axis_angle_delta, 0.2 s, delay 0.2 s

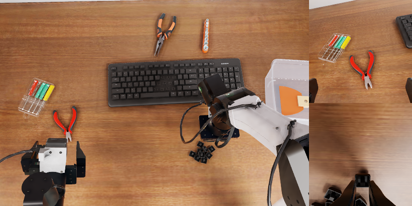R 260 -151 24, -2 0 -100, 0 -100 0, 15. L 214 263 134, 90 9 -43, 1 -98 -18, 94. Camera 27 35 897, 36 -2 -93, -3 -100 1

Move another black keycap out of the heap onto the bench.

right position: 1.2 0.6 2.4; rotation: 0.39 -0.92 0.02 4.1; gripper: 1.5
left position: 0.0 0.0 0.0; rotation: 0.06 -1.00 -0.01 0.1; gripper: 9.4
